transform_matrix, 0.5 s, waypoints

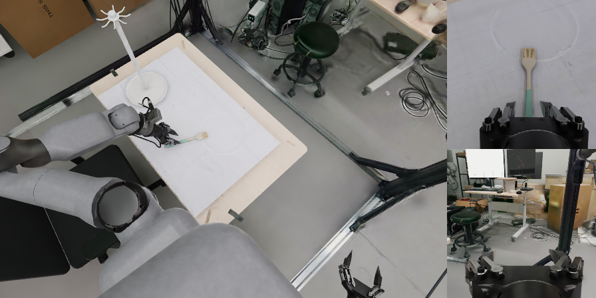R 419 -321 139, 93 26 -26, 27 -96 1, 88. L 243 484 39, 44 -17 -88, -37 -93 -1, 40. Camera 97 13 997, 26 29 -92, 75 -66 0
right matrix: 0.251 0.273 0.928 0.419 0.077 -0.962 0.262 -0.321 0.965 0.005 -0.263 0.139; gripper: 0.088
left matrix: 0.815 -0.375 0.443 0.243 -0.332 -0.927 -0.174 0.484 0.476 -0.005 -0.880 0.039; gripper: 0.040

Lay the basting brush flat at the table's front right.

left matrix: 0.807 -0.401 0.433 0.244 -0.353 -0.916 -0.191 0.482 0.473 0.001 -0.881 0.010; gripper: 0.039
